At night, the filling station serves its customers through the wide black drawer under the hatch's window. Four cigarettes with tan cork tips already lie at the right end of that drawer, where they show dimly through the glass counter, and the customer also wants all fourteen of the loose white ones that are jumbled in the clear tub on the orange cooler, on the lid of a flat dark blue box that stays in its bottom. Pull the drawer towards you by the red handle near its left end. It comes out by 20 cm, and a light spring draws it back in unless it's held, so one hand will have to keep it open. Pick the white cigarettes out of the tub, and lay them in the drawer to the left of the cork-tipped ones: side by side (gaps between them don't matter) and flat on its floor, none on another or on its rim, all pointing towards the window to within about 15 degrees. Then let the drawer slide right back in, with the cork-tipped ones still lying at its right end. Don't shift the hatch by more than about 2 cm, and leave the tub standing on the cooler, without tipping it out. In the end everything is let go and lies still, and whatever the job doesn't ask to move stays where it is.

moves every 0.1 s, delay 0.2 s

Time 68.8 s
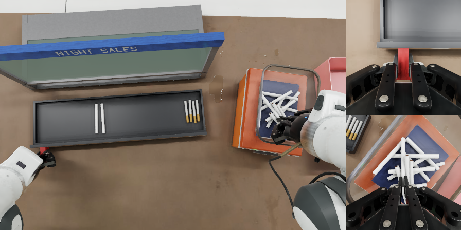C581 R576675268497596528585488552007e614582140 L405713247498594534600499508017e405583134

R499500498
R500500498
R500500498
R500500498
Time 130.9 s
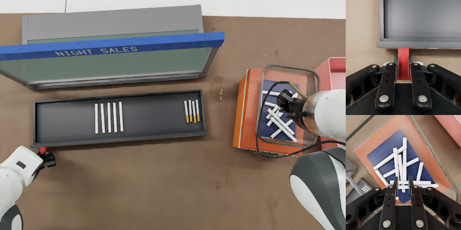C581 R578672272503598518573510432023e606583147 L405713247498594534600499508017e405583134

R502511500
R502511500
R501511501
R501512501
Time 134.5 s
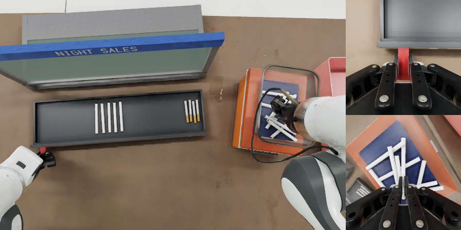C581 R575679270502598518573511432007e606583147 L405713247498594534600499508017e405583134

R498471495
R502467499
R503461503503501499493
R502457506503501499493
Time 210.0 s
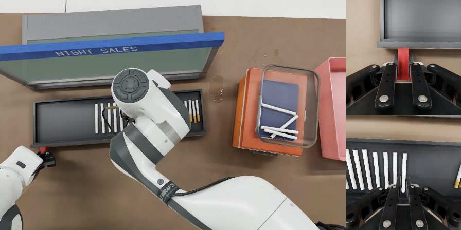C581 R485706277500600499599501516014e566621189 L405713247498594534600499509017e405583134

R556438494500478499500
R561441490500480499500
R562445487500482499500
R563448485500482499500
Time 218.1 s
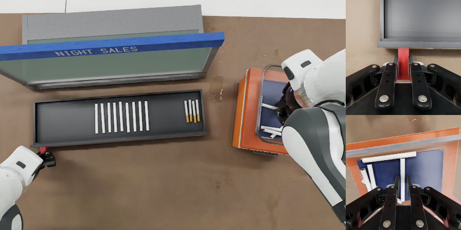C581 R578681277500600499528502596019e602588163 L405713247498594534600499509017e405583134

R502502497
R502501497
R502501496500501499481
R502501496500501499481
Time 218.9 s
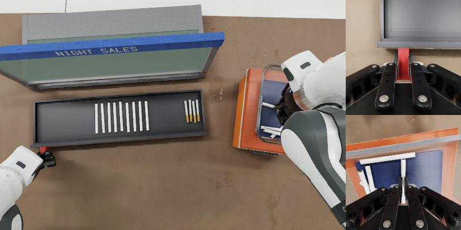C581 R578682277500600500529500596007e602587162 L405713247498594534600499509017e405583134

R502501498
R501501498
R501501499
R501501499
R501501499
R501501499
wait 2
R501489499
R501478499
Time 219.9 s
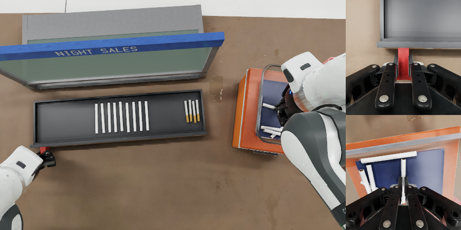C581 R578682276500600500529500596007e602587162 L405713247498594534600499509017e405583134

R500456500500501500493
R498435505501503501493
R489427509503510501493
R479428511503516501493
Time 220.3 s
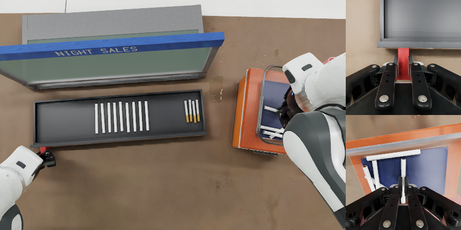C581 R579677274502600496530503595007e602587161 L405713247498594534600499509017e405583134

R464450512503519502493
R452471513503520502493
R454487514503516502493
R451495515502514502493
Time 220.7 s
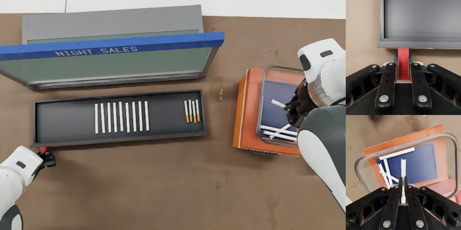C581 R573661273502600498547501588007e601586159 L405713247498594534600499509017e405583134

R450498518502512502493
R447497520502511502493
R457495520502507502493
R456495520502506502493
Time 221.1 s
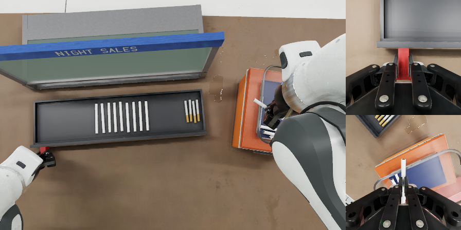C581 R560661272502600498560501580007e599587161 L405713247498594534600499509017e405583134

R454494520502507502493
R448494519502508502493
R456494518501505503493
R454495518501505503493
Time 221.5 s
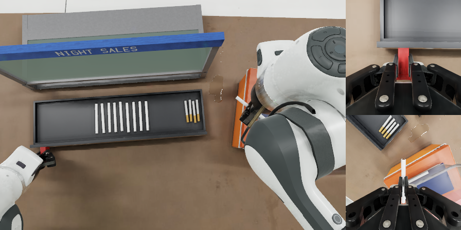C581 R549662273502600499566500575007e596589165 L405713247498594534600499509017e405583134

R452495519501505503493
R447495519501506503493
R455495518501504503493
R453496518502506503493
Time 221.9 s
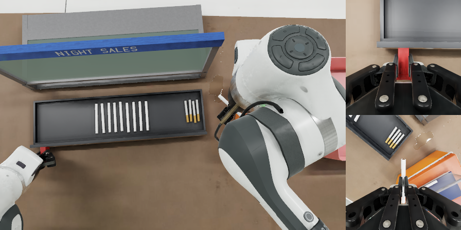C581 R538663274502600498570500571007e592592169 L405713247498594534600499509017e405583134

R451498518502509503493
R446498518502511503493
R455497517501508503493
R454501517501509503493
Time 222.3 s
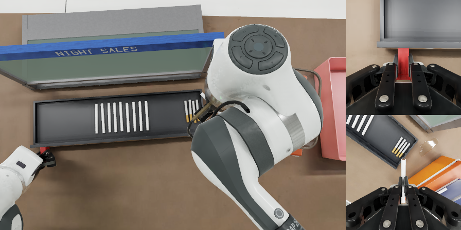C581 R527664275502600499576499565007e588595174 L405713247498594534600499509017e405583134

R453505518501511503493
R448508518501513503493
R456505516501509503493
R456510516501510503493
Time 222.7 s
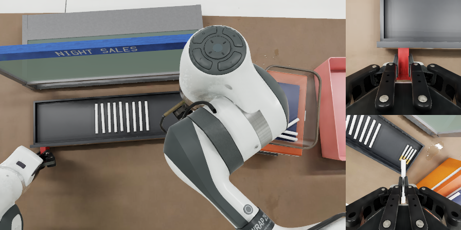C581 R516667275503600499583498556007e583600178 L405713247498594534600499509017e405583134

R457515517501512504493
R455519517501515504493
R463514516502511504493
R465520517502511503493
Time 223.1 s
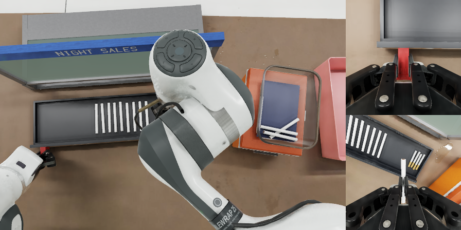C581 R505672276503600498589498545007e577606183 L405713247498594534600499509017e405583134

R467524517502513503493
R465530517503515504493
R470523518503511504493
R473527517503511504493
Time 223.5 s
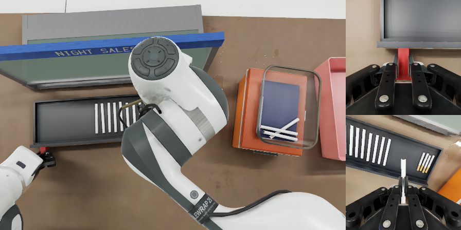C581 R498681276504600497595498533007e572612186 L405713247498594534600499509017e405583134

R477530517503512504493
R477536516503514504493
R480528515503511504493
R483531513503510504493
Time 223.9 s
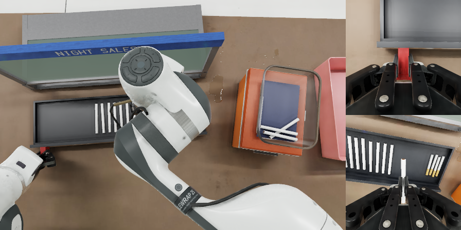C581 R493693277504600498598497519007e569617188 L405713247498594534600499509017e405583134

R486533512503510504493
R489531511502509504493
R490530509502506504493
R491526508502503504493
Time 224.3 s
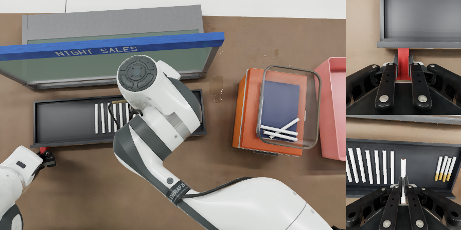C581 R491703278504600498599496510007e567620189 L405713247498594534600499509017e405583134

R490522508502502504493
R491513508502501504493
R490510507502501504493
R490507507502501505493
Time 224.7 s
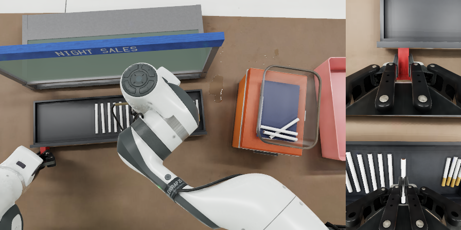C581 R491710277504600498600496508007e567621190 L405713247498594534600499509017e405583134

R490507507502501505493
R491505507502501504493
R491504507502501504493
R491504507502501504493
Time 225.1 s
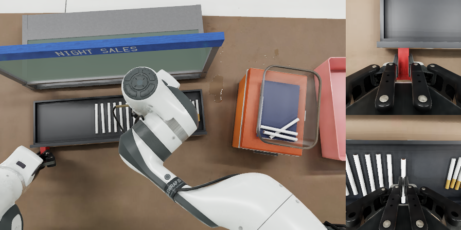C581 R491714276504600498600497508007e566621190 L405713247498594534600499509017e405583134

R491505507502501504493
R491505507502501504493
R491503508502501504493
R491500509503501504493
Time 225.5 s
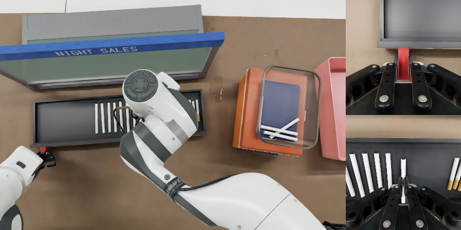C581 R491716276504600498600496508007e566621190 L405713247498594534600499509017e405583134

R490498509503501504493
R491497509503501504493
R491497509502501504493
R492496509502501504493
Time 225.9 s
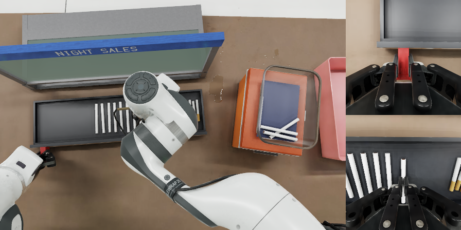C581 R491717276503600498600497508007e566621190 L405713247498594534600499509017e405583134

R493497508502501504493
R494497505501500503493
R495498502
R497499500
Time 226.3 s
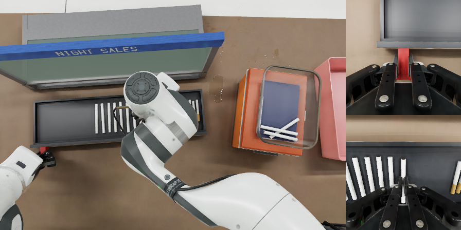C581 R490716278501600501600499508007e566621190 L405713247498594534600499509017e405583134

R497499499
R497499499
R498499500
hold
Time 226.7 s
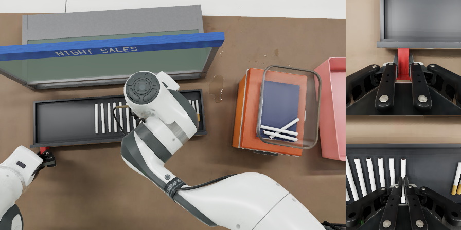C581 R489716278500600501600500507007e566621190 L405713247498594534600499509017e405583134

hold
hold
hold
hold
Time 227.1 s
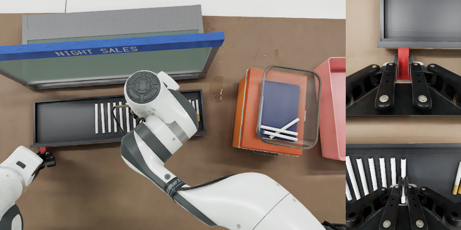C581 R489716278500600500600500507007e566621190 L405713247498594534600499509017e405583134

R500501500499500500514
R500501500499500500507
R500501500499500500507
hold
hold
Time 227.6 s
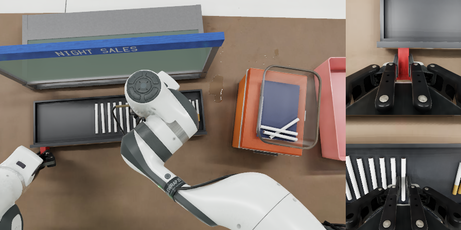C581 R489716278499600500600501507015e566622190 L405713247498594534600499509017e405583134

hold
hold
hold
hold
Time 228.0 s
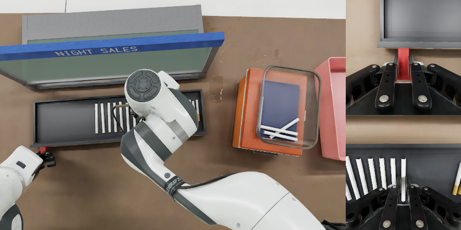C581 R489716278500600500600500507013e566622190 L405713247498594534600499509017e405583134

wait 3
R500488499
R500476499
R504464498500493501500
R509456497500486503500
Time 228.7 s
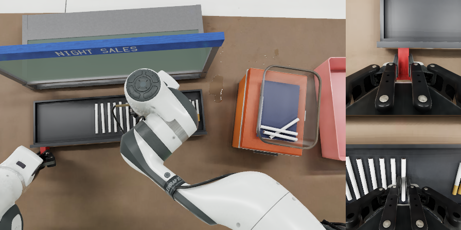C581 R489713279500600499600500508013e567621190 L405713247498594534600499509017e405583134

R523446492500480505500
R537440488499478506500
R551437483498479505500
R560438478498480504500
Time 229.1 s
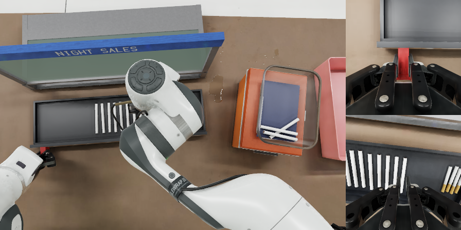C581 R491702280495600500597505524013e571617188 L405713247498594534600499509017e405583134

R564441474499482503500
R565444472500484503500
R565448470500484503500
R566450470500483503500
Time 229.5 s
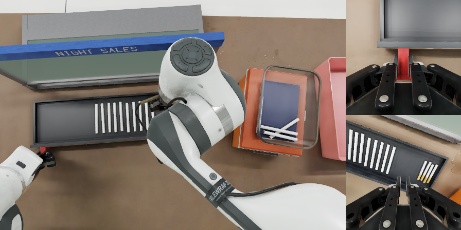C581 R507683279490599497590511543013e581605183 L405713247498594534600499509017e405583134

R568454470499481503500
R570457471500480503500
R564467473500482503505
R558475474500484503505
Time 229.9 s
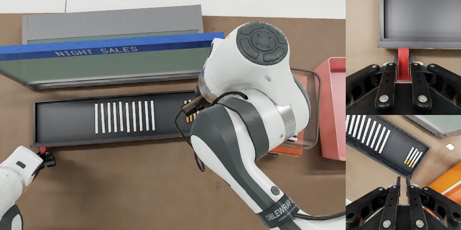C581 R528665275486599493577516562013e592594173 L405713247498594534600499509017e405583134

R552482475500485503505
R538490479500489501500
R539493480500490501500
R542494480500489501500
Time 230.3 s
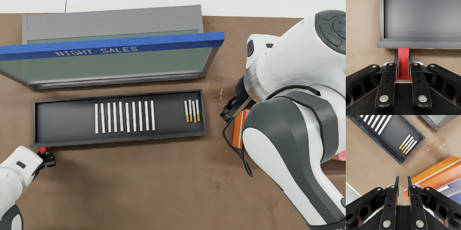C581 R540659272483598490567519572018e597590167 L405713247498594534600499509017e405583134

R548493479500487502500
R542494480500490502500
R544495479500490502500
R545498478500489502500
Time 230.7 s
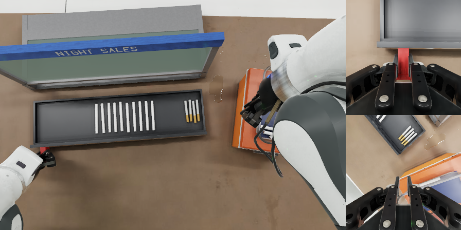C581 R551656270482598488556521580018e599588164 L405713247498594534600499509017e405583134

R549500477500488502500
R540501479500491502500
R541503479500491502500
R540505479500491502500
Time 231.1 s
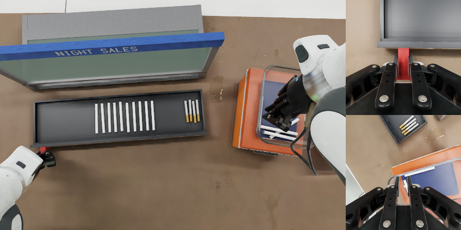C581 R563655268480597485545523587018e602587161 L405713247498594534600499509017e405583134

R539506479500490501500
R537506479500492501500
R527505481500495501500
R522505482500496501500
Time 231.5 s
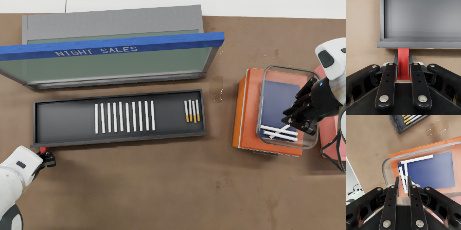C581 R574656266480596483534524591018e604586159 L405713247498594534600499509017e405583134

R519505482500496500500
R518505482500497500500
R517504483500498500500
R516504483500498500500
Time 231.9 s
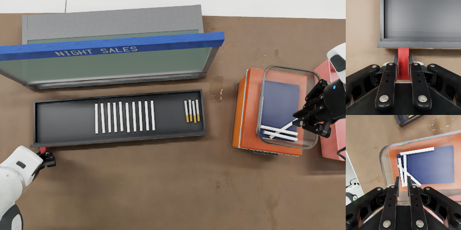C581 R579657265479596481529524593018e605586159 L405713247498594534600499509017e405583134

R515504484
R515504484500499500500
R514504484500499499500
R512503484
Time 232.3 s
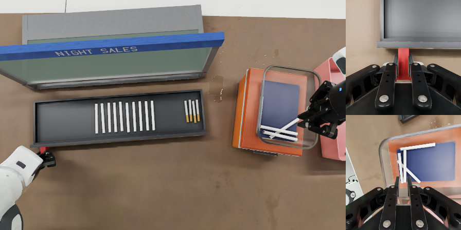C581 R582658264479596481526525593018e605586158 L405713247498594534600499509017e405583134

R509502484
R507501485
R507501485
R507501485
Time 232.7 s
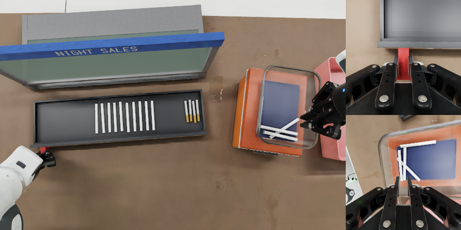C581 R583659264479596480524525594018e606586158 L405713247498594534600499509017e405583134

R507501485
R506502487
R505503490
R503504494
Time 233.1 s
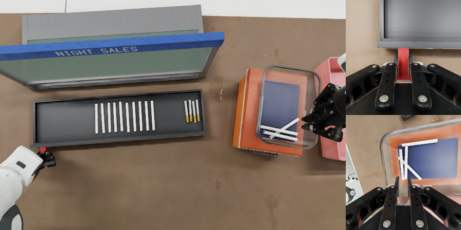C581 R584658261479596480525525594018e606585156 L405713247498594534600499509017e405583134

R502504499
R501504503
R501502505
R501501504
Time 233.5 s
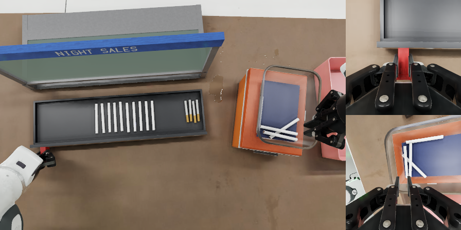C581 R585659259479596480526525593018e606584154 L405713247498594534600499509017e405583134

R501500504
R501500503
R501500503
R501500503
R501500503
R500500503
R499500503
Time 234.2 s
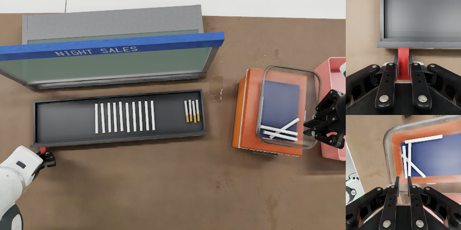C581 R585659260479596481526524594018e606584154 L405713247498594534600499509017e405583134

R499500503
R499500503
R499501502
R499501501
hold
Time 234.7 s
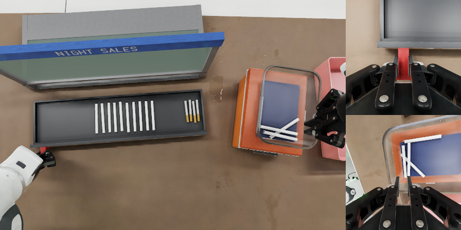C581 R585659260480596481525524594018e606585154 L405713247498594534600499509017e405583134

hold
hold
hold
hold
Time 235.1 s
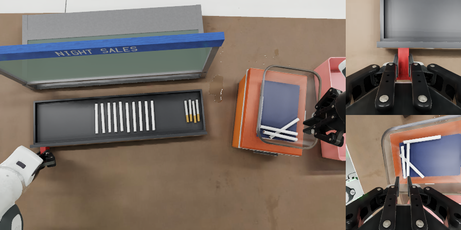C581 R585659260480596480525524594018e606585155 L405713247498594534600499509017e405583134

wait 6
R500513500
R500526500
R500537500500500500505
R500542500501500500505
R499539500501499501505
R499533499
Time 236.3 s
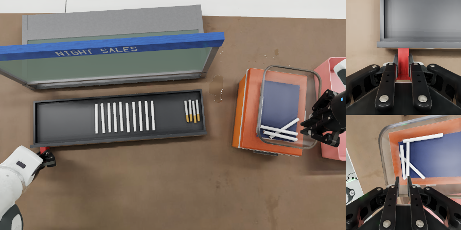C581 R585666260480596480526525593023e606585156 L405713247498594534600499509017e405583134

R499526499
R498520499
R498517499
R498513499
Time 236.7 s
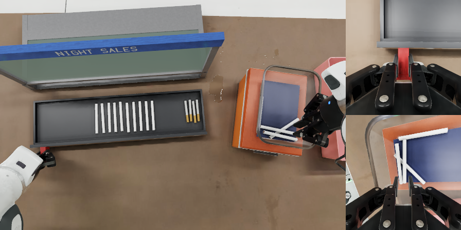C581 R585673260480596479526526593023e606585157 L405713247498594534600499509017e405583134

R497513499
R497513499
R496514498
R497513499
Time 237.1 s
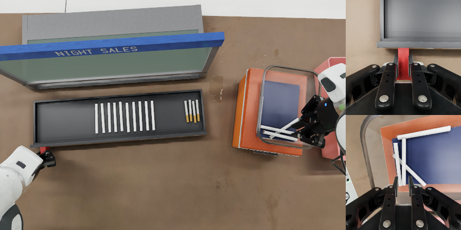C581 R585676260480596479526526593023e606585157 L405713247498594534600499509017e405583134

R497511499
R497508500
R497507500
R497506500
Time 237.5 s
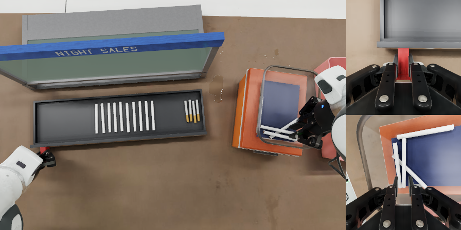C581 R585678259480596479526526593023e606585157 L405713247498594534600499509017e405583134

R497506500
R497505499
R497503499
R498501499
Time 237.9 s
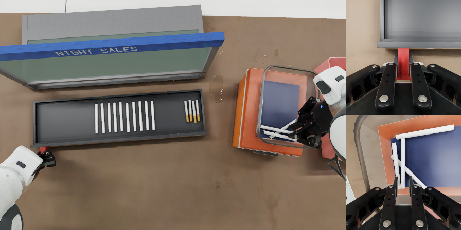C581 R585679260480596480525525594023e606585157 L405713247498594534600499509017e405583134

R498499499500501501476
R498499498500501501476
R498499498500501501477
R498499498500501501493
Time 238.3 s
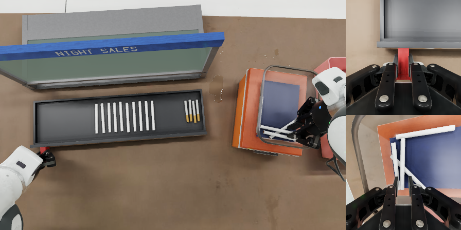C581 R585680260480596480524524594007e606585157 L405713247498594534600499509017e405583134

R499499498500501501493
R499499498500501501493
R499499498
R499499498
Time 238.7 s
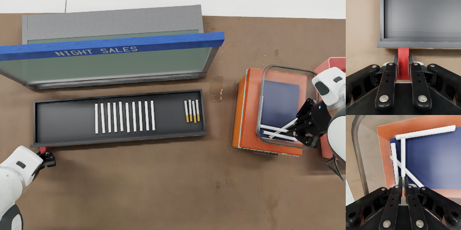C581 R584680260479596480525525594007e606585157 L405713247498594534600499509017e405583134

R500499498
R500499498
R500499499
hold
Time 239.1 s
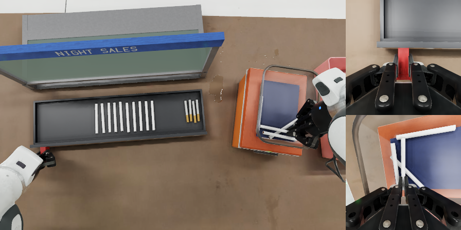C581 R584680259479596480525525594007e606585156 L405713247498594534600499509017e405583134

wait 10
R501488502
R502476503
R502454503
R502437501
